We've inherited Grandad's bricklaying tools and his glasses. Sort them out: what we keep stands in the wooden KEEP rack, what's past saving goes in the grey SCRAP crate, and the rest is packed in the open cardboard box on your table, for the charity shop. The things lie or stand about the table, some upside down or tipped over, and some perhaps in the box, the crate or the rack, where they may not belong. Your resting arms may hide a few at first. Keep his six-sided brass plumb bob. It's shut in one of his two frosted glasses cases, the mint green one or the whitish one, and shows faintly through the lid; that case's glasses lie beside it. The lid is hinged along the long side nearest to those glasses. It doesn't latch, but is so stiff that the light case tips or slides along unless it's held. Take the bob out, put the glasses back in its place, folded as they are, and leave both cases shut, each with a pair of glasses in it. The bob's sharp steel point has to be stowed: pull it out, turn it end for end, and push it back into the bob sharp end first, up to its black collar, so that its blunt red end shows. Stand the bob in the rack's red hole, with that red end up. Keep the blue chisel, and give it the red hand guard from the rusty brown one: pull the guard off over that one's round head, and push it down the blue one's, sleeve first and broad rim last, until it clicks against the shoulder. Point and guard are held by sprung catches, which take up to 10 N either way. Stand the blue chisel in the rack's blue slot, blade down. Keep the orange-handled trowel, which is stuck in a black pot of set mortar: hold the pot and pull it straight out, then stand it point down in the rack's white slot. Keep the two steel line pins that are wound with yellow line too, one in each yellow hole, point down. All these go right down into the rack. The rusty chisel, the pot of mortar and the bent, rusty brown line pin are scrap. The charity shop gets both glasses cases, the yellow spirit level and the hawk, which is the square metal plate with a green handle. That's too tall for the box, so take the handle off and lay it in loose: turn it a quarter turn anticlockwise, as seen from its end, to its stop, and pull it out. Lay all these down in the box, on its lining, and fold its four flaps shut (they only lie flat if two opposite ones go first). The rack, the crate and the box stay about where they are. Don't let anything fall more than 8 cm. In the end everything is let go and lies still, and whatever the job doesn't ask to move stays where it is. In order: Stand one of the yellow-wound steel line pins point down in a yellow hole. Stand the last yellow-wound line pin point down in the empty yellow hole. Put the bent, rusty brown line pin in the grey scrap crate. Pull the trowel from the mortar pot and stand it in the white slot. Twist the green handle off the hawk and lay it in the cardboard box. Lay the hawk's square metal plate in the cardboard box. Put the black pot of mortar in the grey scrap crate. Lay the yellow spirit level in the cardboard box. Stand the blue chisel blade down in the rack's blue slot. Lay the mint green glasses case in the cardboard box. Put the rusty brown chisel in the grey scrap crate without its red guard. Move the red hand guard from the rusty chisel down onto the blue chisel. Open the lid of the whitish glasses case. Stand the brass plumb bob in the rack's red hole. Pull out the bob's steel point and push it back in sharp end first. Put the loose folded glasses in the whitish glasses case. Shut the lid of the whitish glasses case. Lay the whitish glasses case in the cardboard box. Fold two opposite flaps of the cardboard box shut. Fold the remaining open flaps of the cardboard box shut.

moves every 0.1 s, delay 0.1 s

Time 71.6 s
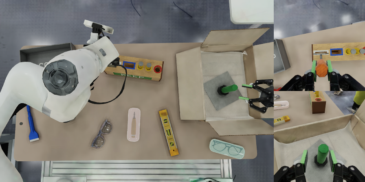C584 R610690271417549527531500595049e613598163 L472662303507590542599500483025e410599171

R505503503
R505502503501501501500
R505502503
R505503503
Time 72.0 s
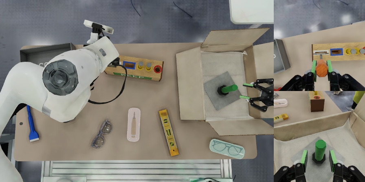C584 R613692272417549527531500595049e614599165 L472662303507590542599500483025e410599171

R503502502
hold
R500498500
R500497500
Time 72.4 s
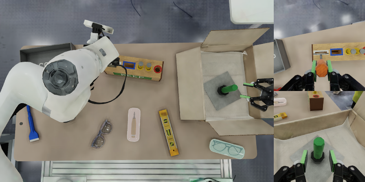C584 R614693273417549527531500595049e614600166 L472662303507590542599500483025e410599171

R500498500
hold
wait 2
R493505503500500501500 L500503499
R486510507499500502500 L500505499
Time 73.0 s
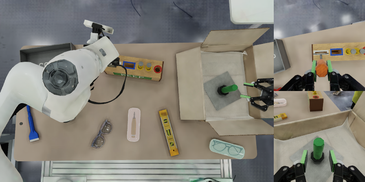C584 R613693273416548528531500595050e614600167 L472663303507590542599500483025e410599171

R483513508 L500509500
R487511508 L500511500
R489506505 L500517500
R489507504 L501522501
